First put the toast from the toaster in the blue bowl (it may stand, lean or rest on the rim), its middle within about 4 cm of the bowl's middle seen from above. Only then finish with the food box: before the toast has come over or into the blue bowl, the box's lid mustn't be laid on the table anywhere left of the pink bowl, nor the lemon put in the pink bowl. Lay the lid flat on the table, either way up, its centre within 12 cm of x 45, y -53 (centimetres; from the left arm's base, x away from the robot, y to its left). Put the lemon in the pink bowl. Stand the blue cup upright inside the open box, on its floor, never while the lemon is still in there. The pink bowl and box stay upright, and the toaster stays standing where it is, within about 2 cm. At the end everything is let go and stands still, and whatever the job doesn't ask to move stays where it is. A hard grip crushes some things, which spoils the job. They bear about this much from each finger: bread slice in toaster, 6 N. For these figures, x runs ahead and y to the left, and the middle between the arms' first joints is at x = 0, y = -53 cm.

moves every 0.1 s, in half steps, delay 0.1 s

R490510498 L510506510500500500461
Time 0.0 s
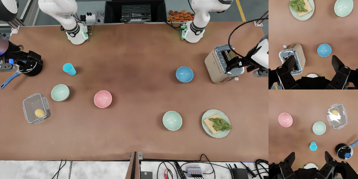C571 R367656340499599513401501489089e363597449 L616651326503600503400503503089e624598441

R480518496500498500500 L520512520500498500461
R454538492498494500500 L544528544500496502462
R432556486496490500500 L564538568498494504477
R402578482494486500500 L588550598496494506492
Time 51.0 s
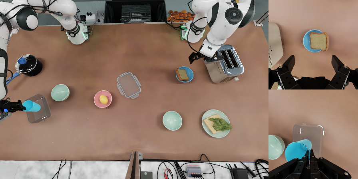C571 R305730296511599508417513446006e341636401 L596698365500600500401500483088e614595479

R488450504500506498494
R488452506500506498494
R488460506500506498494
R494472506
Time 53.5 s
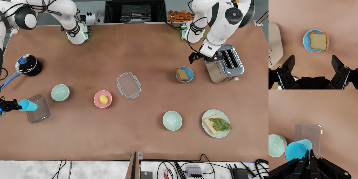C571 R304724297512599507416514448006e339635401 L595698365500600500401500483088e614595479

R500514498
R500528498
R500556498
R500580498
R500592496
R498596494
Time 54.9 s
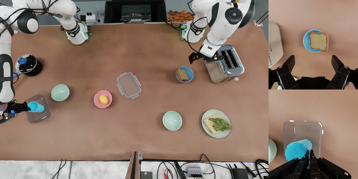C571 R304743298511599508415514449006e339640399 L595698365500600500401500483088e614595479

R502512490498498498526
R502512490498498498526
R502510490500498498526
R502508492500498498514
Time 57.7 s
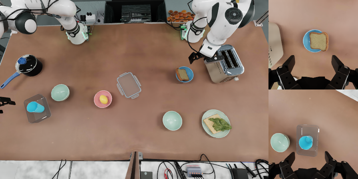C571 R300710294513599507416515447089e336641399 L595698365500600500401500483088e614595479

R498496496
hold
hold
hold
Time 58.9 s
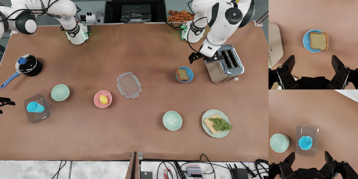C571 R300710294512599507416514448089e336641399 L595698365500600500401500483088e614595479

hold
hold
hold
hold
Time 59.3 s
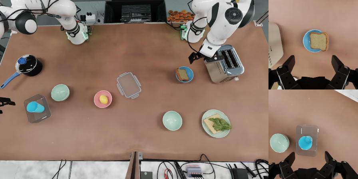C571 R300710294512599507416514448089e336641399 L595698365500600500401500483088e614595479

done
